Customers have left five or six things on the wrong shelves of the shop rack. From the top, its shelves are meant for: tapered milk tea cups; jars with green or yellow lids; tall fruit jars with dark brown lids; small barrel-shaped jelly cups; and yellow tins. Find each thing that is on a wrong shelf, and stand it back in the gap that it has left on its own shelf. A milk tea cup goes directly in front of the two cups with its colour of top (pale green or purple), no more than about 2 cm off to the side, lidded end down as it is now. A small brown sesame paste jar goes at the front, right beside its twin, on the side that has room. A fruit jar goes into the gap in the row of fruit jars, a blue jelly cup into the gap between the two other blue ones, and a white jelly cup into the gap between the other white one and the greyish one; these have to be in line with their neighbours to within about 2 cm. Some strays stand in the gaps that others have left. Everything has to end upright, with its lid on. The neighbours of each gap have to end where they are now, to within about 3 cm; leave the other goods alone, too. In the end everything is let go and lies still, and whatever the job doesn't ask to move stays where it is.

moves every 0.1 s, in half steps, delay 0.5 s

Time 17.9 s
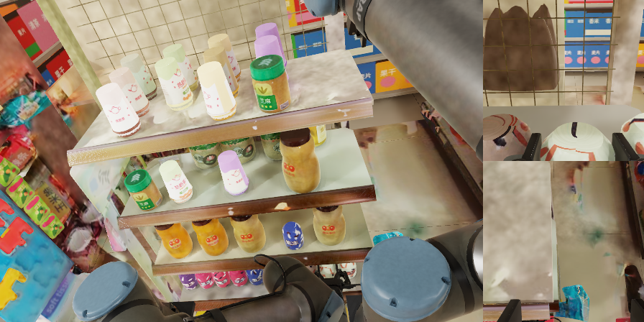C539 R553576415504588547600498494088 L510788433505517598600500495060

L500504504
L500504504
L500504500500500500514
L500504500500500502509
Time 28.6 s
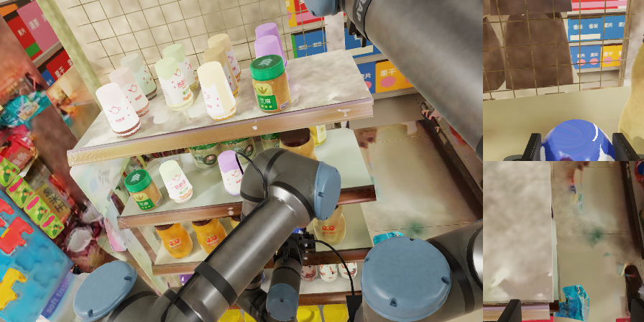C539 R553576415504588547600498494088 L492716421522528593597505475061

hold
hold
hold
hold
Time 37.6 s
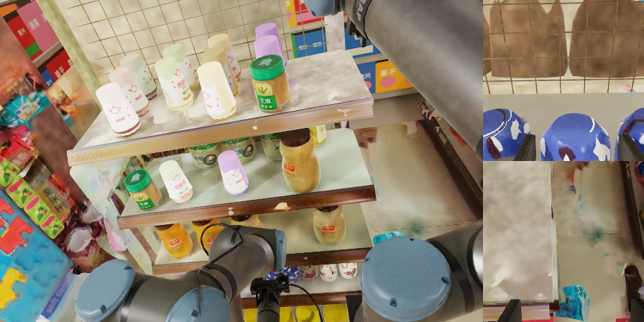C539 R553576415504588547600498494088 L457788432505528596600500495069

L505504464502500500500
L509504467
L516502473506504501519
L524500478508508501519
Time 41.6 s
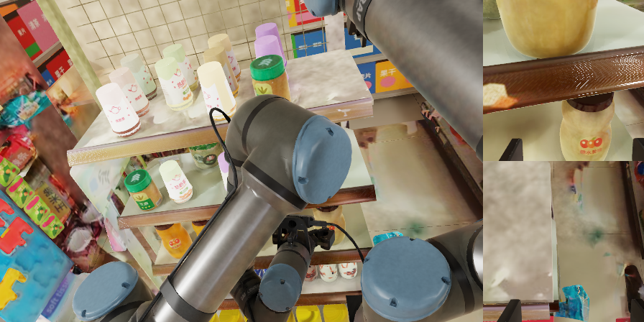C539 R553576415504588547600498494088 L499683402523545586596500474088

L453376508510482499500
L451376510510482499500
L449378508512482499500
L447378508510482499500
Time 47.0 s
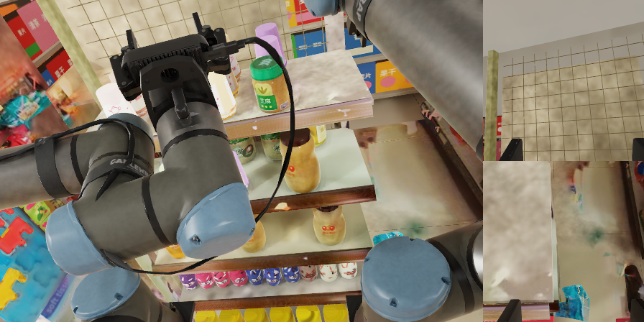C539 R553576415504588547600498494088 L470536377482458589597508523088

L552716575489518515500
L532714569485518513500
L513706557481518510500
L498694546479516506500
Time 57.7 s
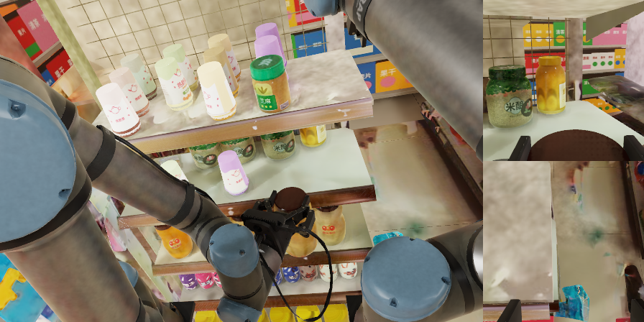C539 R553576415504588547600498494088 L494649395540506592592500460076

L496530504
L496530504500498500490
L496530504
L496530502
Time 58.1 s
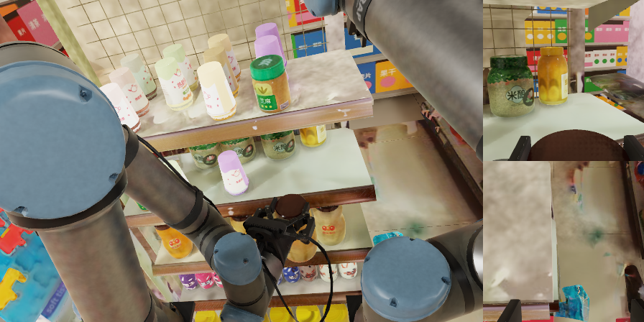C539 R553576415504588547600498494088 L493656395539506592592500461076

L496530502502498498490
L496530504
L494532505
L494530505500498500490
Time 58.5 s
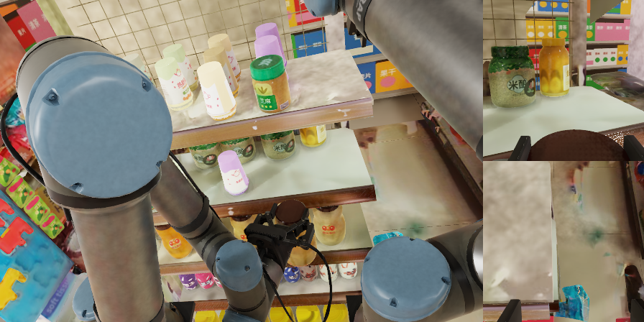C539 R553576415504588547600498494088 L492661396538506592592501462076

L494530503
L494530505500496500490
L494530505
L493530507
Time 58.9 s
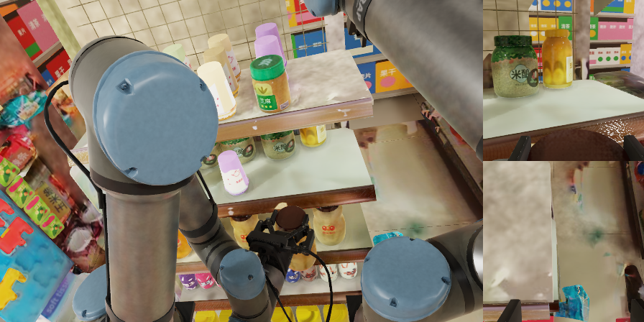C539 R553576415504588547600498494088 L491667396537505593593500463076

L491528507500498498490
L491530509500496500490
L491530509
L493528513500496500490
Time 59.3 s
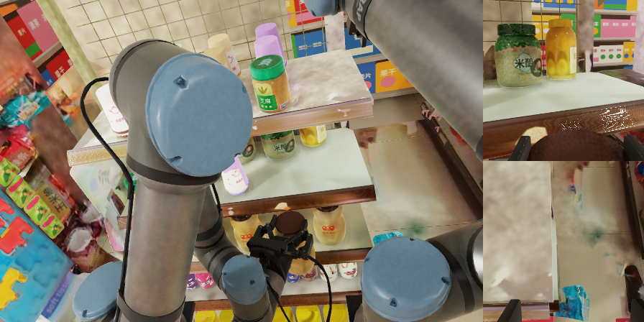C539 R553576415504588547600498494088 L490672397536506593593501464076

L491526515500496498490
L493524515
L490524519500494498490
L492522521
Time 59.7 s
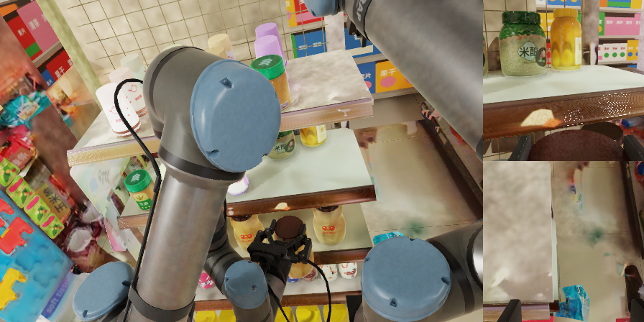C539 R553576415504588547600498494088 L488679398534506594594501466076

L492520525500494500490
L492516527502494500490
L494514528
L492512529502494498490
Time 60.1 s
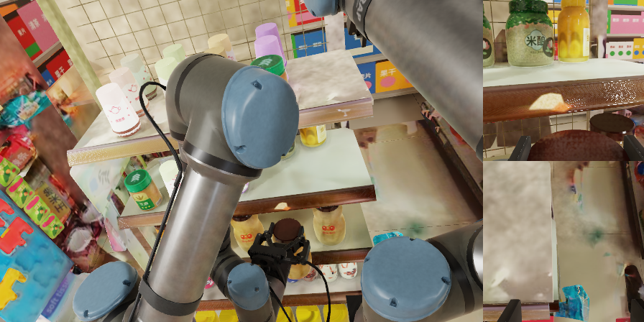C539 R553576415504588547600498494088 L486683401532506595595500468076

L493512532
L495508532500496498490
L493508532500496500490
L497504532
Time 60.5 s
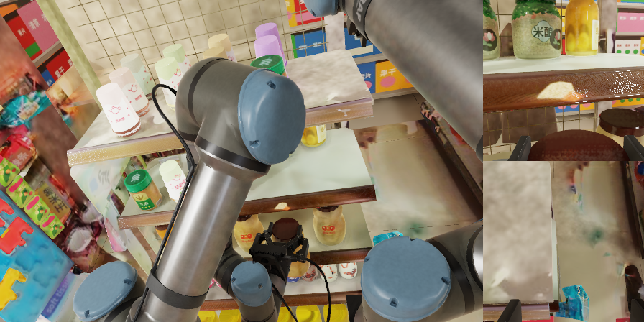C539 R553576415504588547600498494088 L485687405528505596596500472076

L497504534500496500490
L497504534
L499504534
L499502534502498498490
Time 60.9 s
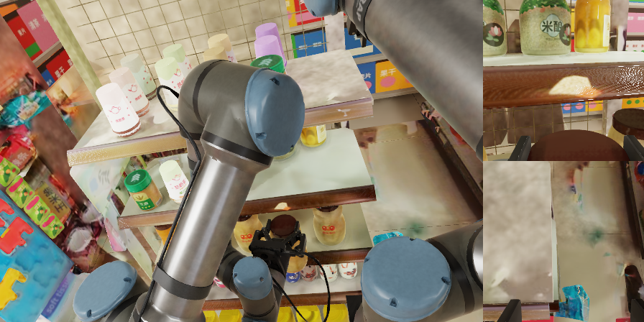C539 R553576415504588547600498494088 L483689410526505596597500474076

L499502534
L499504534
L501504534
L501506532500498502490
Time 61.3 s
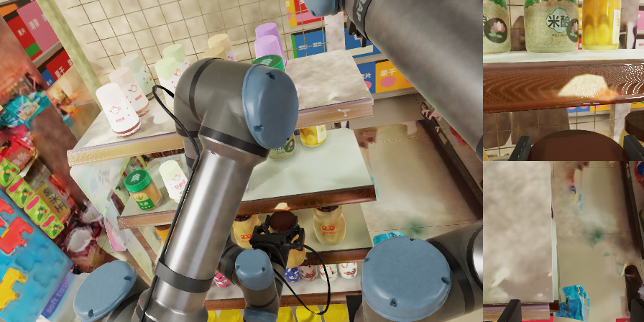C539 R553576415504588547600498494088 L483690416524506597597500476076

L502506528
L502504526
L502500526
L502502522
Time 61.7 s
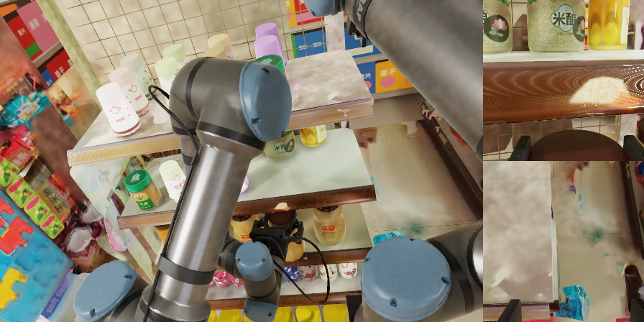C539 R553576415504588547600498494088 L482691422523505597597499477076

L502504520
L503504516
L503502516
L503500510
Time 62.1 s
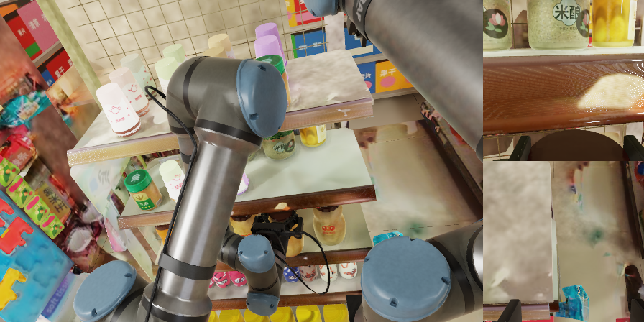C539 R553576415504588547600498494088 L482692427522506597598500478076

L503500510
L503500510
L503502512
L503502510
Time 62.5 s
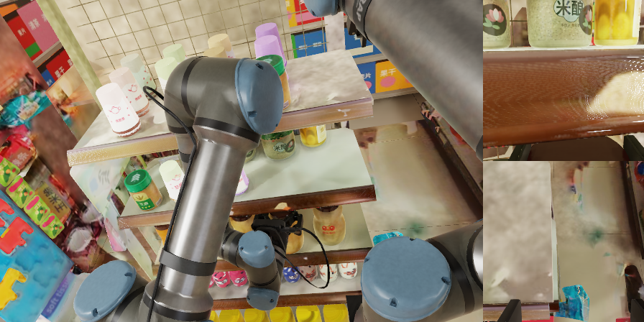C539 R553576415504588547600498494088 L483693430522506597598500478076

L503500506
L503500506
L501502506
L503502508
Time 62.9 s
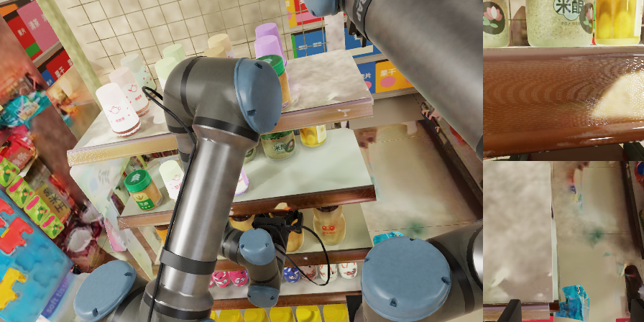C539 R553576415504588547600498494088 L483694432522506597598500478076

L501502506
L503500506
L502502504
L502502504
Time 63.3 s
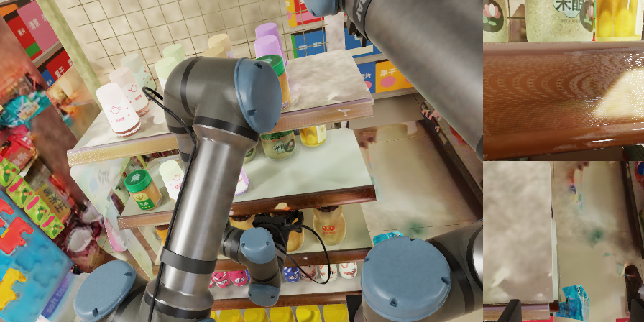C539 R553576415504588547600498494088 L483694433522506597598500478076

L502502502
L502502504
L502502504
L502504504
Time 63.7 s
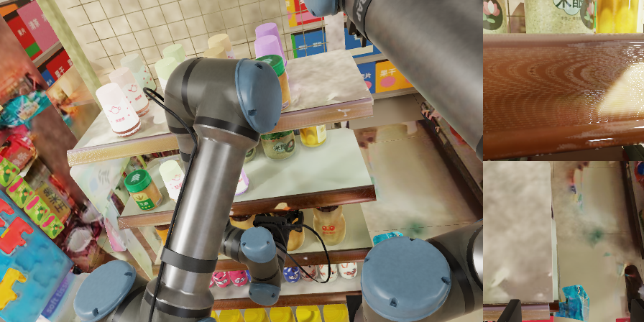C539 R553576415504588547600498494088 L483695434522506597598500478076

L502502502
L502500504
L502500502
L502502502
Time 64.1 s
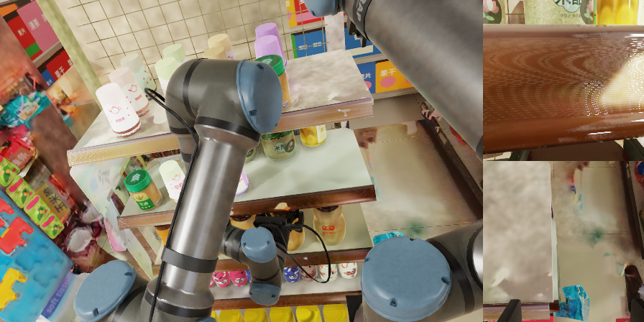C539 R553576415504588547600498494088 L483696434522506597598500478076

hold
L502500502500500500514
L500500500500500500511
L500500500500500500511
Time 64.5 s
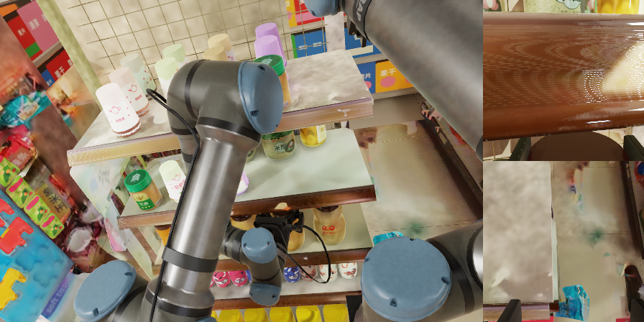C539 R553576415504588547600498494088 L483697434522506597598500478076

L500500500500500500507
hold
hold
hold
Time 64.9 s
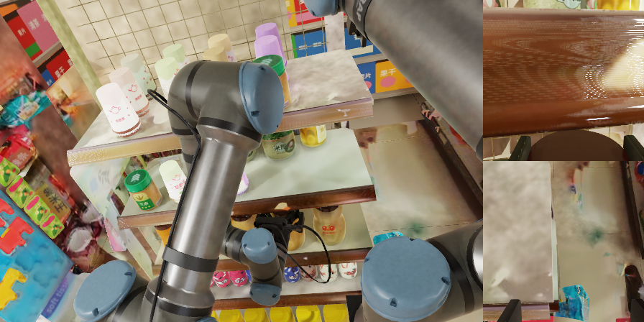C539 R553576415504588547600498494088 L484697435522506597598500478080

hold
hold
hold
hold
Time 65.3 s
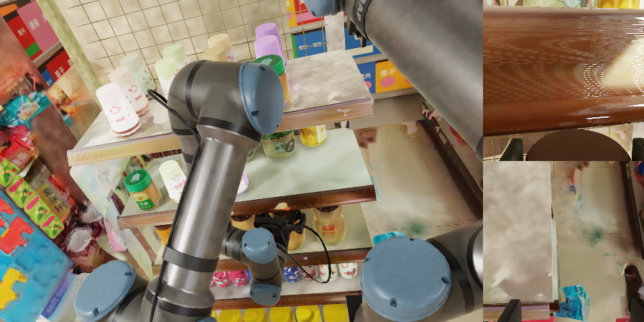C539 R553576415504588547600498494088 L484697435522506597598500478087

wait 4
L499500488
L496500478
L493500467
L491502465
L491502465
L491504465
L491504467
L493504465
L493502465
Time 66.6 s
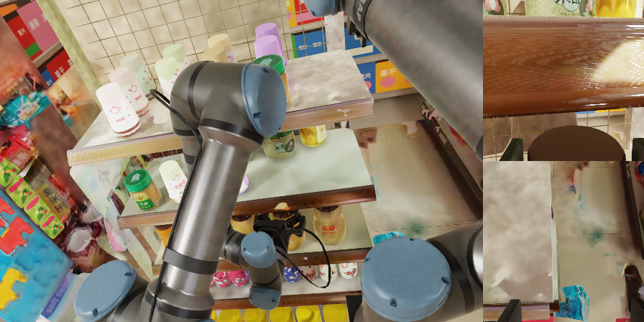C539 R553576415504588547600498494088 L483697431522505597598500478087

L491506465
L487508467
L485506469496500502500
L482500470492498501500
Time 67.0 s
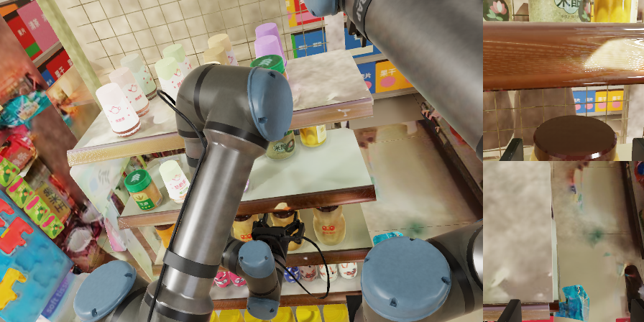C539 R553576415504588547600498494088 L482697425522505597598500478087

L480490470486496501500
L476482472484496501500
L464470469478494502500
L455464466472490502500
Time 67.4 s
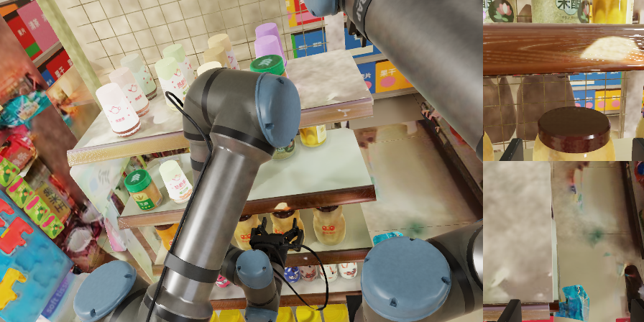C539 R553576415504588547600498494088 L480697420522506597598500478087

L449458466468488501500
L446458469470486501500
L440456475472484504500
L437454481472482504500
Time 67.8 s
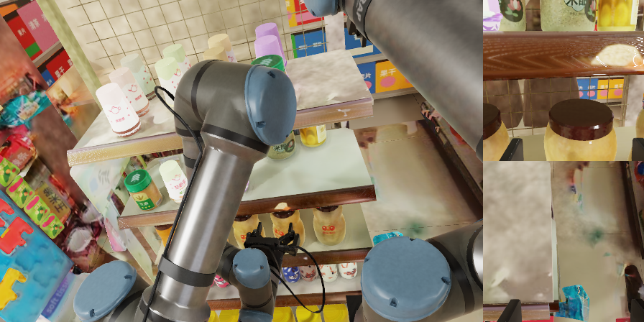C539 R553576415504588547600498494088 L475695414519516597598499480087

L421446487474478504500
L412438493478474504500
L401428504486470503500
L399424512492468501500
